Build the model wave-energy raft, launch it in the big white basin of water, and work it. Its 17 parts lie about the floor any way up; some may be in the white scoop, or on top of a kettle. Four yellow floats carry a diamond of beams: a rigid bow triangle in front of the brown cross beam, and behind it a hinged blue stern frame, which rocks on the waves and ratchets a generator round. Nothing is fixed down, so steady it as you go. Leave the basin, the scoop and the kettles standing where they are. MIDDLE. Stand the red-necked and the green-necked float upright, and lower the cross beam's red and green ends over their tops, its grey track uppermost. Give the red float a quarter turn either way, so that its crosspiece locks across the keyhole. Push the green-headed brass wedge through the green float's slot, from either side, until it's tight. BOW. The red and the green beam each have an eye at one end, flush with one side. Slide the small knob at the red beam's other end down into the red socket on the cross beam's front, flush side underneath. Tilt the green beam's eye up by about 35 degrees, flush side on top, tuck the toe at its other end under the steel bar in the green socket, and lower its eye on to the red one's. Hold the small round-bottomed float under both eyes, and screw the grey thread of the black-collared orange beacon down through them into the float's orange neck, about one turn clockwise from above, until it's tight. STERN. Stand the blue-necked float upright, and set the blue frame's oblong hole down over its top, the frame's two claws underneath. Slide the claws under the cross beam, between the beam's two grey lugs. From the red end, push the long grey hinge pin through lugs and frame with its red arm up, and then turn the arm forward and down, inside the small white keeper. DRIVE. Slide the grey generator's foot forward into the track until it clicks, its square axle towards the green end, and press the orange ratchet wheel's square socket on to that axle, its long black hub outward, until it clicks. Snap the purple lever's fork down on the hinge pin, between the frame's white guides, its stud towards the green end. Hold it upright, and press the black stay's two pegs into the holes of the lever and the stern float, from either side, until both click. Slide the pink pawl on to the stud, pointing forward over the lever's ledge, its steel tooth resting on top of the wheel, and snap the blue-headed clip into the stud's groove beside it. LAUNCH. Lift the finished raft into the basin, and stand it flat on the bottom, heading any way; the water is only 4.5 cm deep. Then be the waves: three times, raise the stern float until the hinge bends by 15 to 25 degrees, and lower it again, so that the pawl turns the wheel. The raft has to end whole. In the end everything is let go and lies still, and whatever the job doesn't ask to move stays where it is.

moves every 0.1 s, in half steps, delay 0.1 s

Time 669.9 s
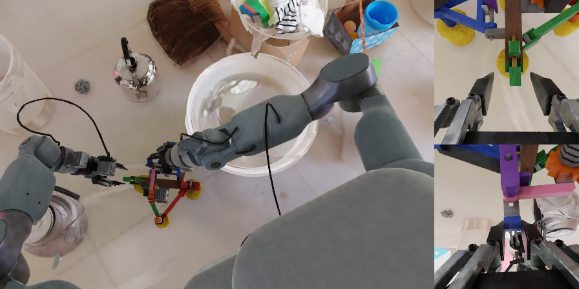C571 R442739317429571508490501400020e576653339 L422766311552585497489503401047e403645244

L503514499
L506512502
L506514502
L507516498
L507516498
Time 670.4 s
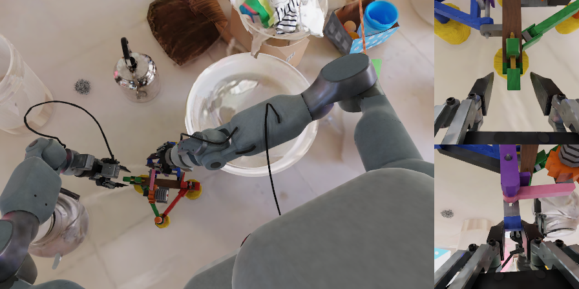C571 R442739317429571508490501400020e576653339 L424771311551586497489503401047e405649244

L505514498
L505514498
L503510499
L503508499
L503508499
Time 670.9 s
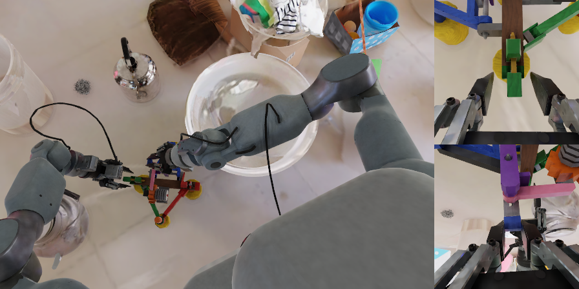C571 R442739317429571508490501400020e576653339 L425773311551586497489503401047e406651245

L505510498
L505510498e503512493
L504510500e503514493
L506508502
L504508500
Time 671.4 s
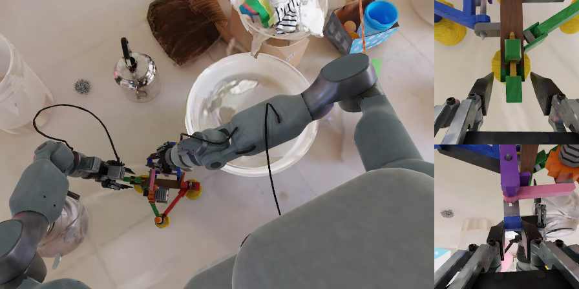C571 R442739317429571508490501400020e576653339 L427775311551586497489503401047e407653245

L503508499
L502510501
L504510501
L503508499
L501504498499500502460
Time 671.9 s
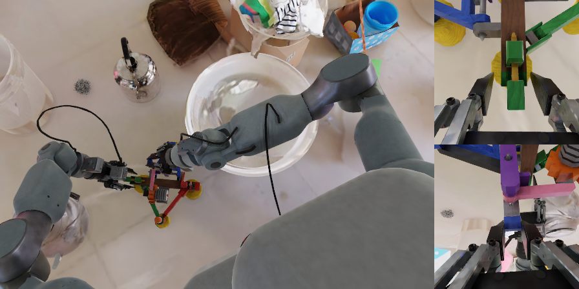C571 R442739317429571508490501400020e576653339 L428777311551586497489503401047e407654245

L500502500499500502460
L500500500500500500465
L500500500500500500473
L500500500500500500473
L500500500500500500473
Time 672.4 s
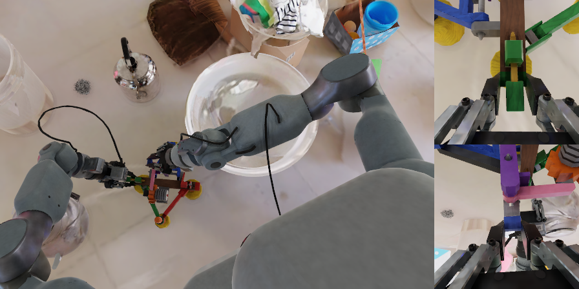C571 R442739317429571508490501400020e576654339 L428778310550586497489503401028e408654245

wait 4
R500506500501500503490
R500512500
R503516499
R502510501499500502490
R501510498
R503512499
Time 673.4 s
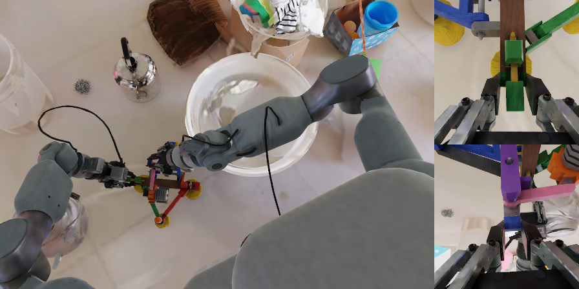C571 R441741317428569508490501400020e577655338 L428778310550586497489503401028e408654245

R503512499
R501510498
R501508496
R503508497
R503508497
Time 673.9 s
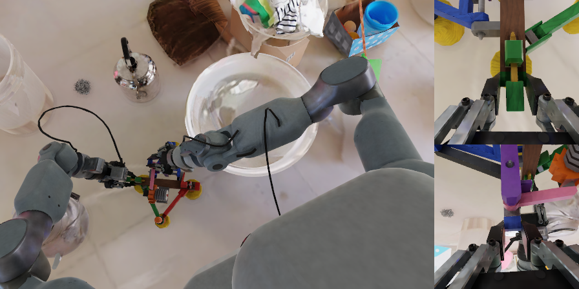C571 R441742317428568508490501401020e577655338 L428778310550586497489503401028e408654245

R503508497
R503508497
R503508497
R505506498
R505506498
R505506498
R505506498
R505506498
R505506498
R505506498
R503504499
R503502499
R503500499
R500500500
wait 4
L500500500500500500514
L500500500500500500513
L500500500500500500511
hold
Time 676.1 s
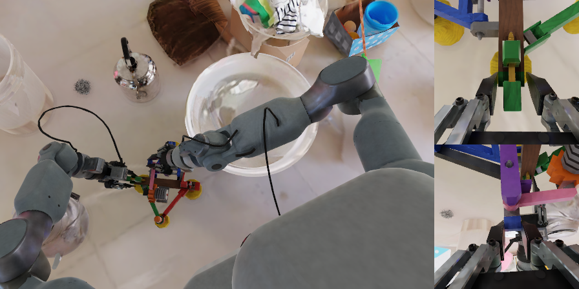C571 R441743317428569508490501400020e576655338 L428778310550586497489503401038e407654245

hold
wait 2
L493488502
L489478502
L483472504
L484472502
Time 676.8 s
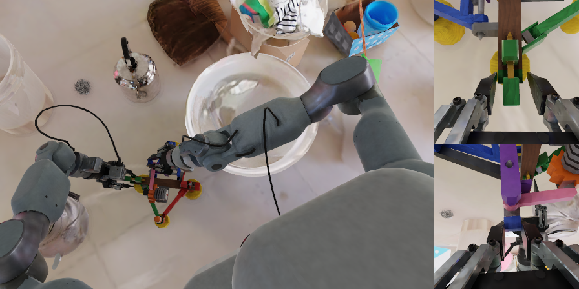C571 R441743317428569508490501400020e576655338 L426776310551586496489502401039e407653245

L486476503
L486474503
L488472504
L485472505
L485472505
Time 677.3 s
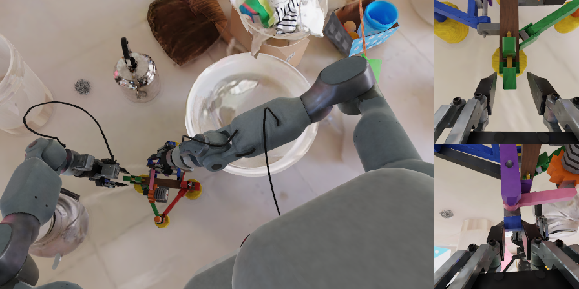C571 R441743317428569508490501400020e576655338 L423769310550586496489502401039e404649243

L487476506
L487474506502500501506
L489472506502500501506
L487470506500500500505
L489470506
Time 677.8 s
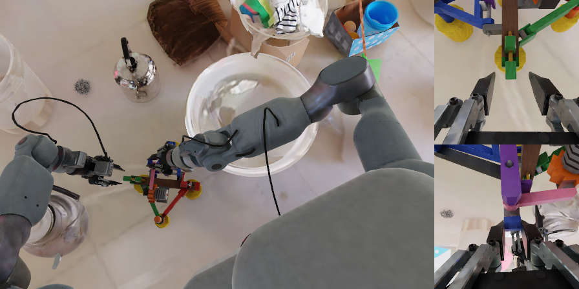C571 R441743317428569508490501400020e576655338 L420763311550586496489502401044e402646242

L488470508
L486470508
L489474506
L489474506502498501505
L491472507500498500505
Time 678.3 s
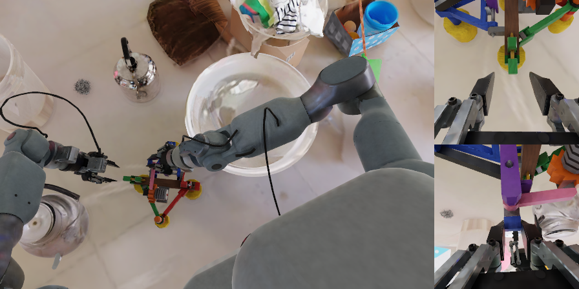C571 R441743317428569508490501400020e576655338 L417757312550586496489503401045e401643241

L490470509
L489470511
L486470509
L486470508
L488470508
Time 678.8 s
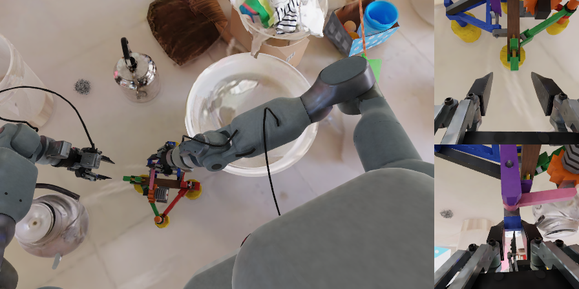C571 R441743317428569508490501400020e576655338 L414749314550586496489502401049e400640241

L488470508502500501505
L488470508502500501505
L489470506
L490470509e495474507
L488470508e496472509
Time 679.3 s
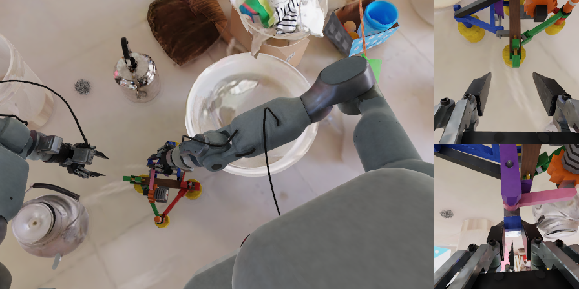C571 R441742317428569508490501400020e576655338 L412742316551586497489503401053e399637240

L485472505
L487472506
L487472506500500500505
L484470507500500500505
L486470508
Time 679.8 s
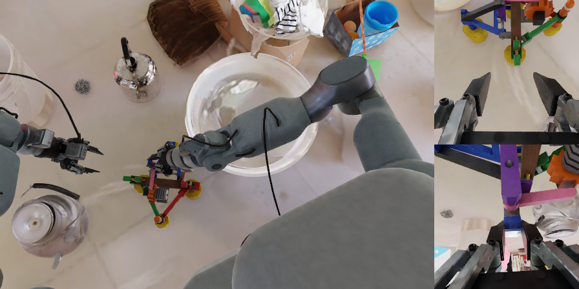C571 R441743317428569508490501400020e576655338 L409736317550586496488502401057e398632242

L486470509e497472507
L488470508e497470507
L483472506
L487472506
L491484505
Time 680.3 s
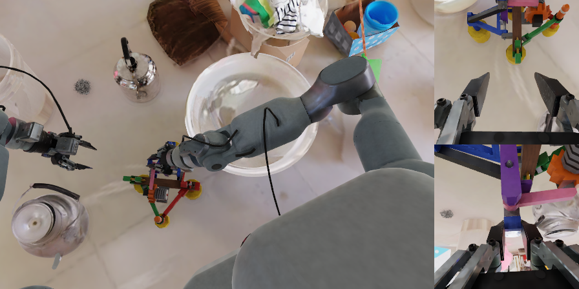C571 R441742317428569508490501400020e576655338 L407729318550586496489502401057e398628243

L497494503
hold
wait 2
R500498500500500500514
R500498500500500500509
R500500500500500500508
